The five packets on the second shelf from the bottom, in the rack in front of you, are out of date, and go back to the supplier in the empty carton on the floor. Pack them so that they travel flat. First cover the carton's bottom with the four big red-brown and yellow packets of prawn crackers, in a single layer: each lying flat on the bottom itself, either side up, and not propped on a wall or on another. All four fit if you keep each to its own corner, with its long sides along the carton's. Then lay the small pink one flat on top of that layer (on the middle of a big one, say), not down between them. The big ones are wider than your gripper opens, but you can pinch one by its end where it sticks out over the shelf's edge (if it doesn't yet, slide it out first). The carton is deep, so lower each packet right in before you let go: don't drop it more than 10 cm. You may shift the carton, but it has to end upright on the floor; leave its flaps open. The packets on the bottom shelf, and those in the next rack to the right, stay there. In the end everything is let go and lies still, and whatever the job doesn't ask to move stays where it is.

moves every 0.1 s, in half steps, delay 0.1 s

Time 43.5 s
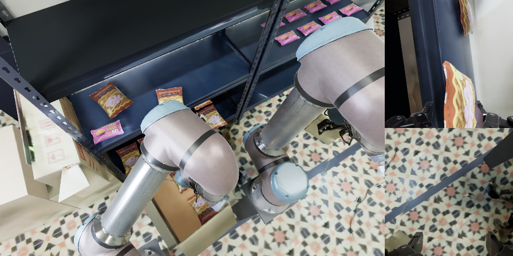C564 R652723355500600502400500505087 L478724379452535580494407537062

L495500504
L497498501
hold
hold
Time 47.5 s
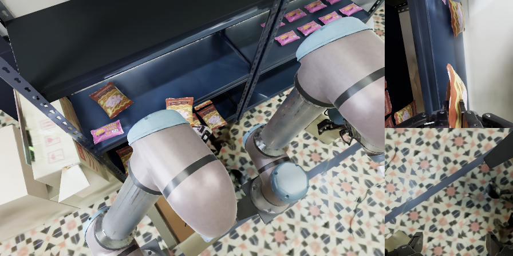C564 R652723355500600502400500505087 L486708357467538586491408538016

L515544349451528469490
L491582361437518469490
L471612373428508470490
L450642387418496471490
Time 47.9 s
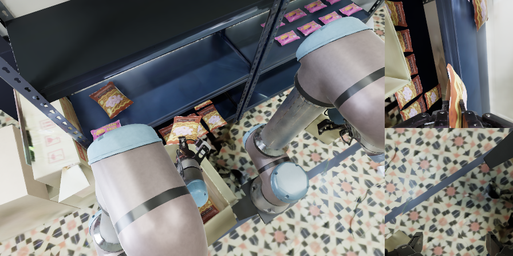C564 R652723355500600502400500505087 L489712339484558580485418556016

L433664400412486473490
L421684414410476477490
L416698425409468478490
L414714440414462483490
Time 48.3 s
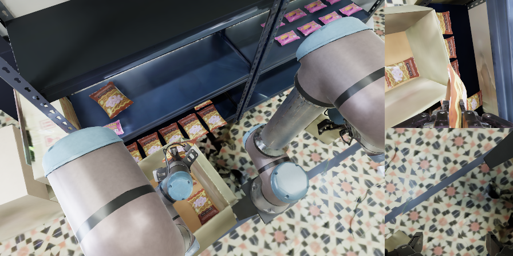C564 R652723355500600502400500505087 L482731327489583554475445579016

L415724452419458486490
L420734468430454494490
L423740479440454502490
L428746491455456512490
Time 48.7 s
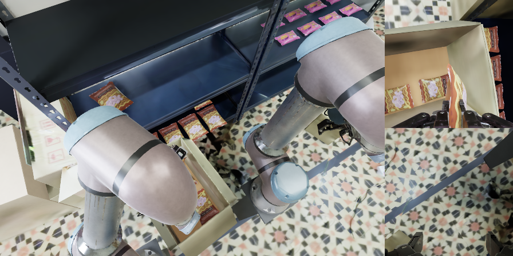C564 R652723355500600502400500505087 L472757322487597522459475588016

L430750499468460521490
L433748502481466531490
L432746504489472537490
L431734501496478541490
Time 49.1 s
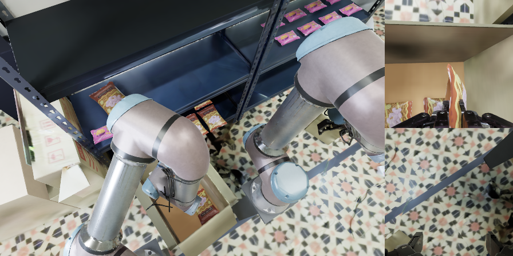C564 R652723355500600502400500505087 L465786322478597504445485582016

L432724500501484541490
L439704495502490535490
L445686493504494527490
L455658491502498517490
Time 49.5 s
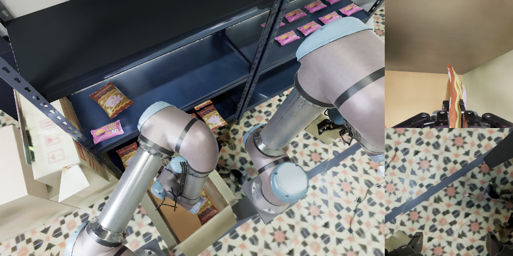C564 R652723355500600502400500505087 L457813323462593501442476578016

L464634492501500510490
L473600492
L480574491
L485546494501500503540
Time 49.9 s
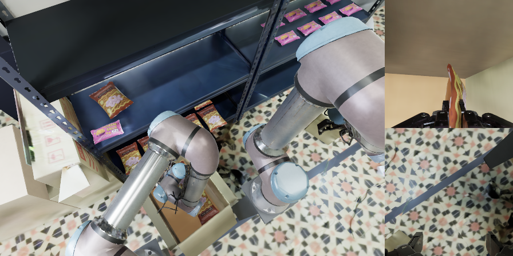C564 R652723355500600502400500505087 L453829322458591501443472578016

L491528495501500503540
L493516496499500502540
L495508497500500500540
L497504496500500500533
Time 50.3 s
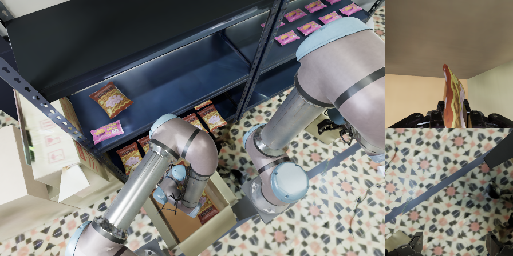C564 R652723355500600502400500505087 L451834322457590502444472578036

L497502496500500500517
L497502496500500500506
L499500497500500500506
L498500499
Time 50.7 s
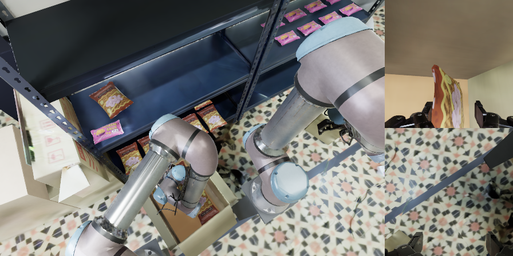C564 R652723355500600502400500505087 L451834321457590502444472578061

hold
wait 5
L506504494498500499526
L510510485495500497526
L521518470491500495526
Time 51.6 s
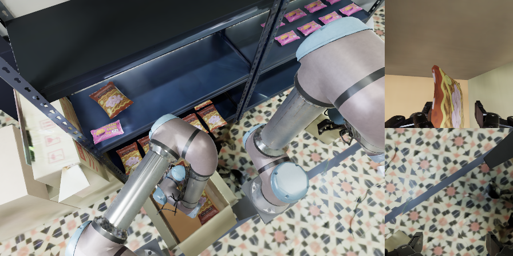C564 R652723355500600502400500505087 L451834321457590501444472578062

L529528459487500491525
L536534451485500490509
L540536447483500489500
L536534449485500490500
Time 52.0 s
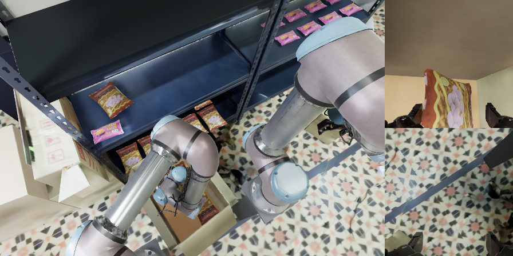C564 R652723355500600502400500505087 L454837317460591497443477579087

L534530455487500491500
L524522468490500493500
L516514479494500494500
L508508489
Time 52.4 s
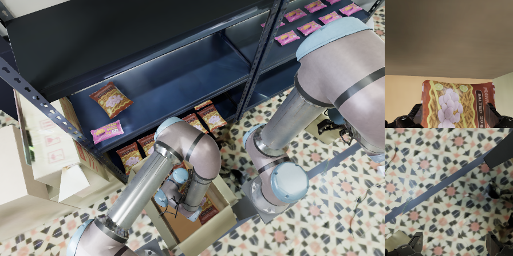C564 R652723355500600502400500505087 L458840311463593492442484580087

L506504494
L504502497
hold
hold
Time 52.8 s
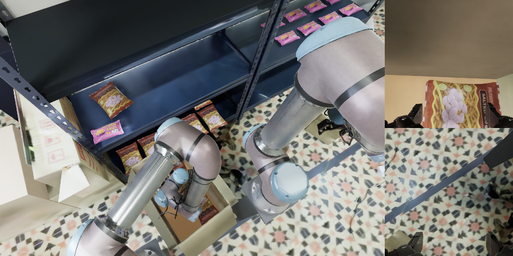C564 R652723355500600502400500505087 L458841310464593491442485580087

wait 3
L500480504504496502500
L498462508505492503500
L496424516512484504500
L494390524516478504500
L490354531523470503500
L485326535528464504500
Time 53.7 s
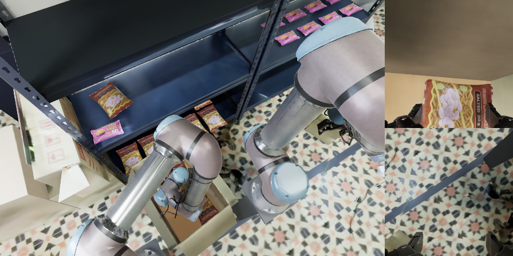C564 R652723355500600502400500505087 L458834312464593493438482576087

L482298542533458502500
L479278548537456499500
L473260554542452498500
L470250556545450497500
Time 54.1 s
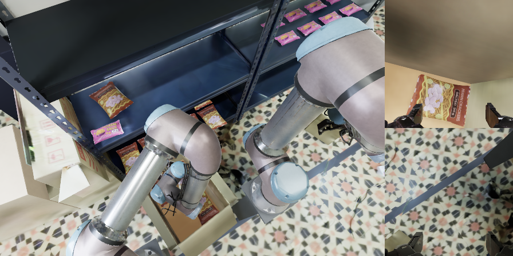C564 R652723355500600502400500505087 L457811317464593499427472563087

L466242563548448494500
L462240566549446493500
L458240573551444489490
L453242579555444487490
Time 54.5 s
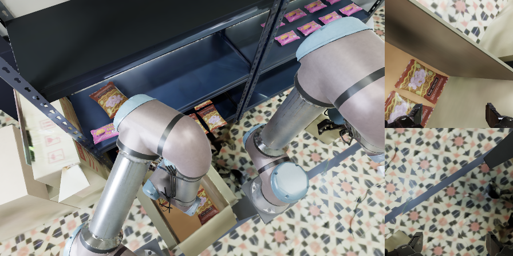C564 R652723355500600502400500505087 L454781325465593509416464540087

L445246589558444486482
L439250597560444485483
L427262610561444483485
L417270621563442484485
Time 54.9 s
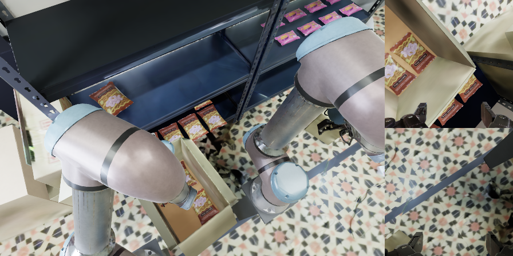C564 R652723355500600502400500505087 L448751336466591523408463511073

L404290637562442486486
L392306649563440489486
L381332661560440489485
L372354670559440491485
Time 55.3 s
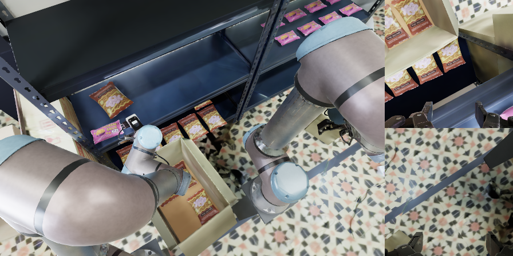C564 R652723355500600502400500505087 L438726352464585538407470480059

L366382673557440492484
L359406676554442493485
L362434671548444492491
L362456667543448492493
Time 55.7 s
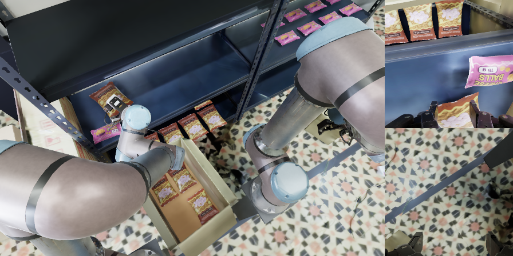C564 R652723355500600502400500505087 L423710373457577548414482452044

L373482652533454489500
L381502640527460487500
L397530615518472487500
L412552596513480489500
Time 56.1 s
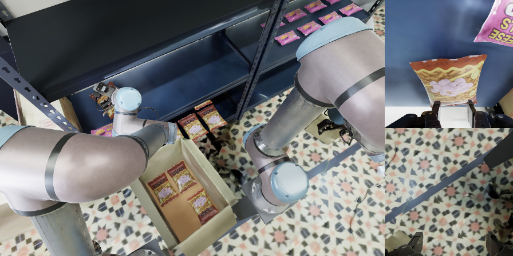C564 R652723355500600502400500505087 L409707392450571550425494434040

L433568569507488492500
L449574548505492496500
L466566529
L477556517
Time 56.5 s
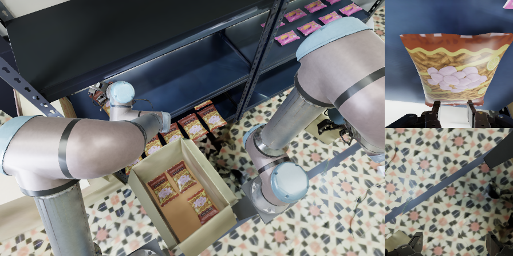C564 R652723355500600502400500505087 L400714401450571550429499429040

L486538509
L491524504
L493514501
L496508500
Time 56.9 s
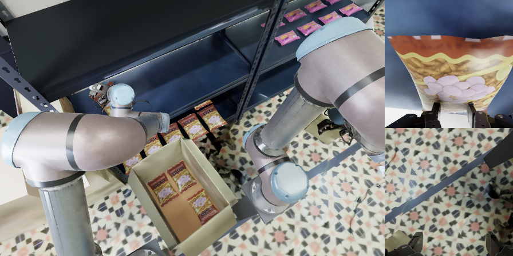C564 R652723355500600502400500505087 L398719403450571550430500429040

L496504498
L497504496
L497502496
L497502496
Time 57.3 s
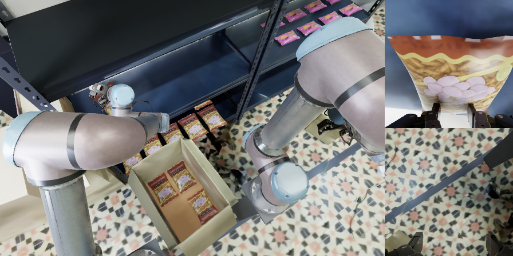C564 R652723355500600502400500505087 L398720404450570550430500429040

L516502500
L534500505
L566500513498496499500
L596500520
L623500516498494499500
L637500511498494499500
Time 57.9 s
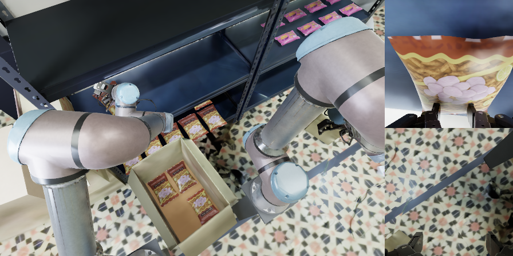C564 R652723355500600502400500505087 L404720405449570549431500428040

L648500491
L651500473
L653500453
L651500439
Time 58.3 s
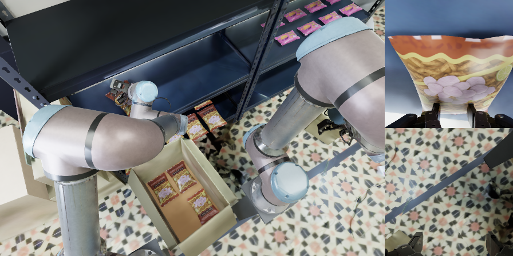C564 R652723355500600502400500505087 L420720405448570548433500426040

L652500430
L650500424
L646500424
L638500425498502499500
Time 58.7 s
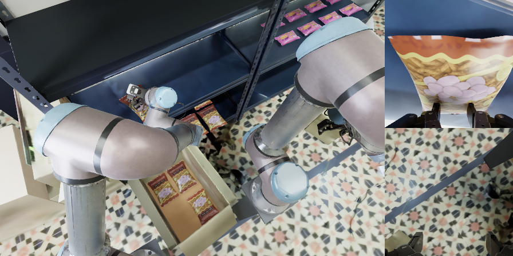C564 R652723355500600502400500505087 L438720398448571548433500426040

L619500435
L601500443
L570500458
L546500473
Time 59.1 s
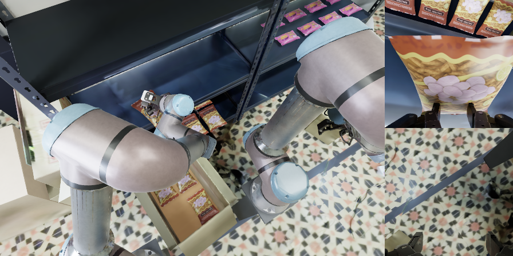C564 R652723355500600502400500505087 L453720390448571548432500426040

L528484481
L519470485
L520452484498504504500
L527436480499508506500
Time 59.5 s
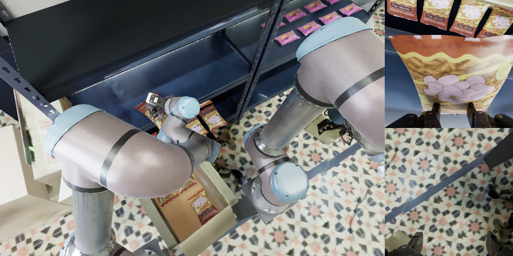C564 R652723355500600502400500505087 L457719388448571548432500427040

L541434479498518521500
L554438477495530534500
L568448475491544550500
L579458477488554564500
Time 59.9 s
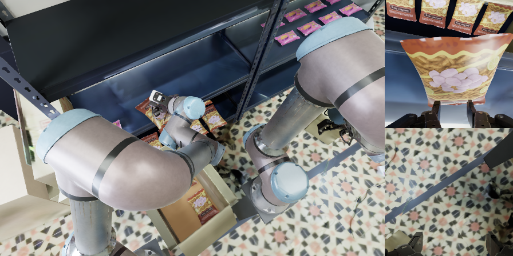C564 R652723355500600502400500505087 L461712386447568550428494431040

L588472472484564576500
L591482470483570586500
L590498460479574593505
L586506453477576597506
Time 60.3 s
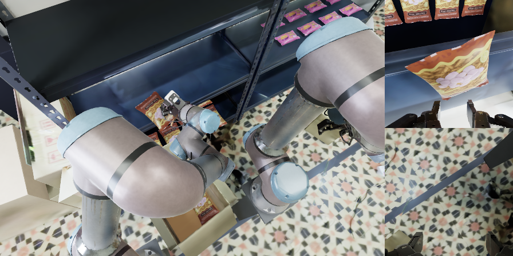C564 R652723355500600502400500505087 L471709383442555561418467452040

L575516445475574598511
L565524439472572598511
L546534436469568595512
L531542435467566591511
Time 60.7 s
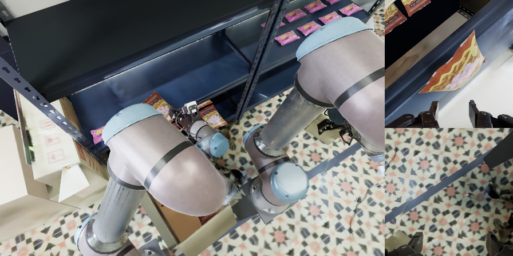C564 R652723355500600502400500505087 L481711377445539574428432482048

L510548444466560584511
L493552451465554577510
L475550471469544565505
L462548486473536554505
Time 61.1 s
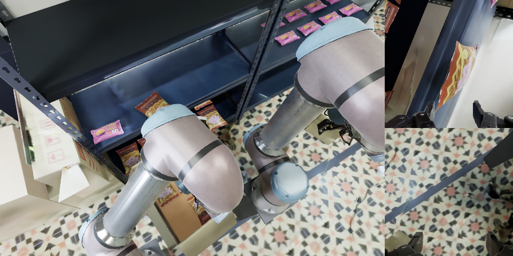C564 R652723355500600502400500505087 L483717371453532582456411509059

L448540513482526538500
L436532534489516524500
L441520541495508513500
L446512541497504505500
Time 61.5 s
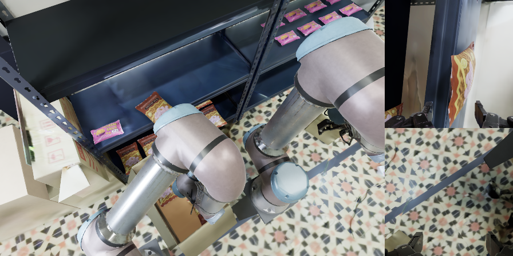C564 R652723355500600502400500505087 L478723371457531585474406521062

L462504532
L475500521
L487498511
L493498505
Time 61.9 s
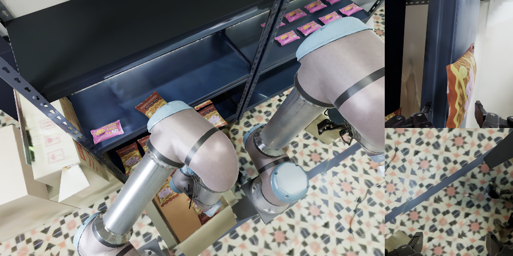C564 R652723355500600502400500505087 L472724375458531585476406523062

L496498503
hold
hold
hold
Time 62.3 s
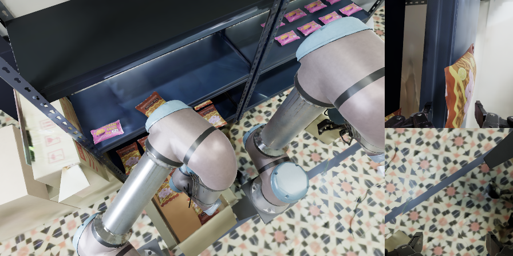C564 R652723355500600502400500505087 L472724376458531585476406523062

hold
L495498497502502501486
L488500496502502501486
L488500496502502501460
L488504496500502500460
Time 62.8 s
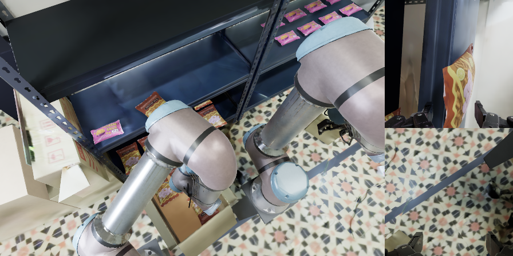C564 R652723355500600502400500505087 L471724375458531585476406522055

L493504496500502500460
L496504498499502502460
L496504498499500502469
L498504499499500502479
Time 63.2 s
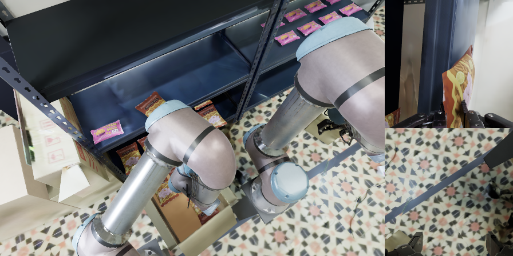C564 R652723355500600502400500505087 L470724375459531586476405522020

L498502499500500500481
L498502499500500500481
L500502500500500500481
hold
hold
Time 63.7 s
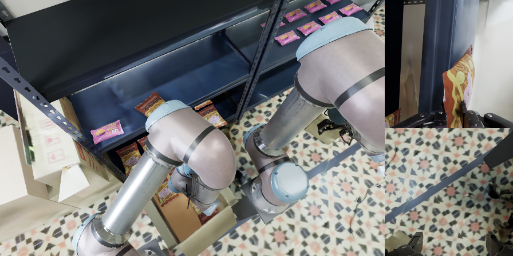C564 R652723355500600502400500505087 L470724375459531586477405522019

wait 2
L506482494
L512466491
L517448486
L520434484
L517446486
L512460491
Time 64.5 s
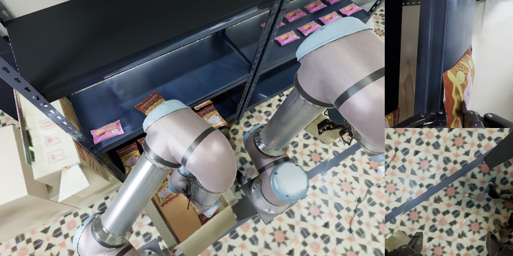C564 R652723355500600502400500505087 L471720374459531586477405523019

L508476493
L506486497
L504492500
L502498501
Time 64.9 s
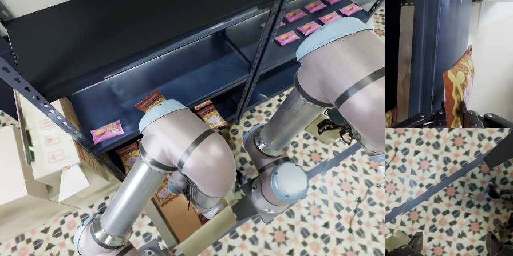C564 R652723355500600502400500505087 L472716373459531586477405523019

hold
L499504502
L499504502
L499504502
L497506501
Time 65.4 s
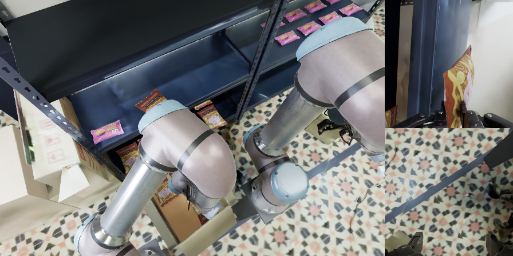C564 R652723355500600502400500505087 L473715373459530586476405522019

L498504499
hold
hold
hold
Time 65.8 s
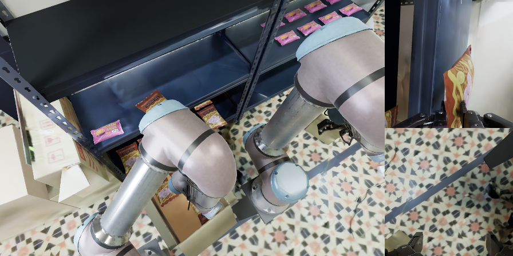C564 R652723355500600502400500505087 L473716373459531586477405522019

hold
L516486483495508504490
L529472468493516510490
L555458441481534515490
L576450418470552518490
L588454395456570519490
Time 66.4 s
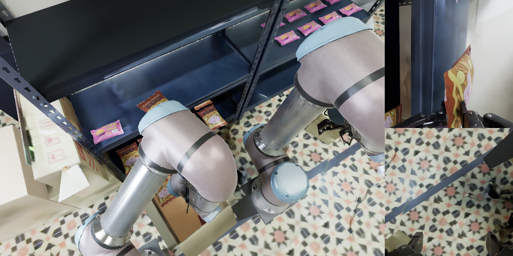C564 R652723355500600502400500505087 L475713369463533587481406527019

L595460379444584520490
L591482365434596521490
L586500353427604522490
L571530347424610523490
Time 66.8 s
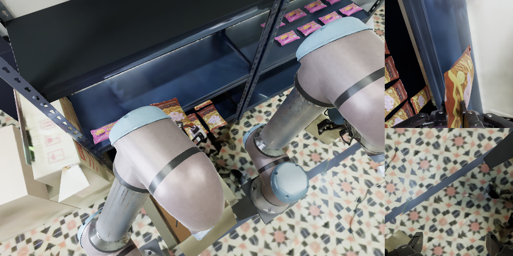C564 R652723355500600502400500505087 L486709356488550586502414550019

L556552342421612523490
L537578343419612524490
L525598343419610524490
L509618348421608523490
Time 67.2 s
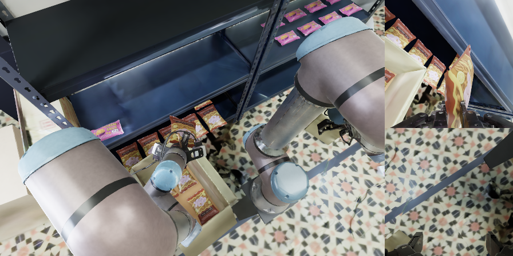C564 R652723355500600502400500505087 L493715339516576563538436567018

L498632356424608523490
L489648365428608520490
L480660373430610517490
L475674382436612513490
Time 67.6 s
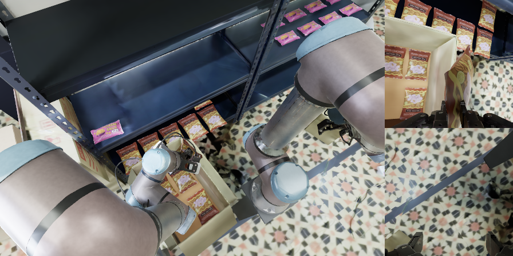C564 R652723355500600502400500505087 L494731321526593525573464558018

L472682392439614508490
L471692402445616500490
L471700414452616492490
L471708423457616483490
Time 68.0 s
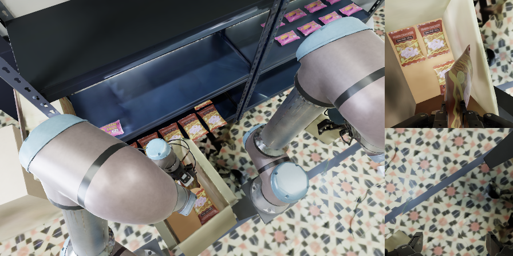C564 R652723355500600502400500505087 L490753308524596487595480525018

L474714431460614476490
L475720437464612469490
L475724441465610463490
L476724444468604458490
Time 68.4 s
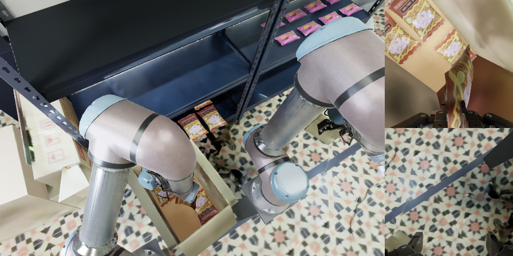C564 R652723355500600502400500505087 L487778300519590461595473483018

L475724446468600453490
L475720446470592450490
L474714443471584448490
L475704441472570451490
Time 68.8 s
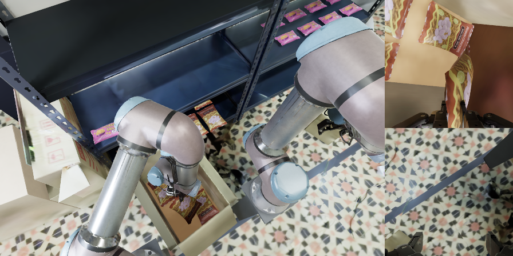C564 R652723355500600502400500505087 L484805293513580442574453451018

L476694439471558453490
L476680444476542464490
L477668449481528472490
L482646458487516482490
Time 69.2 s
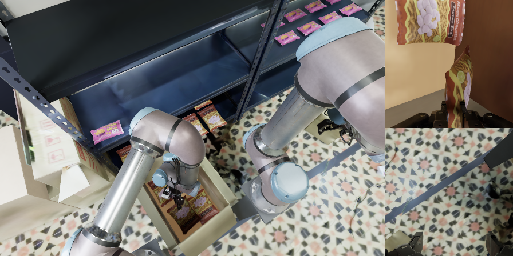C564 R652723355500600502400500505087 L481828286511571430549435442018

L484626466492510489490
L490596476496504495490
L492572485
L496546491498502499540
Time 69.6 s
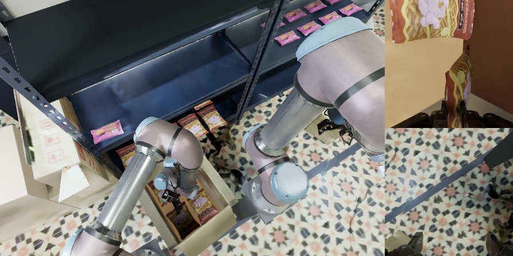C564 R652723355500600502400500505087 L479844282511567427542430442018

L497528496498500499540
L498514499501500498540
L500506500501500498540
L500504500501500498532
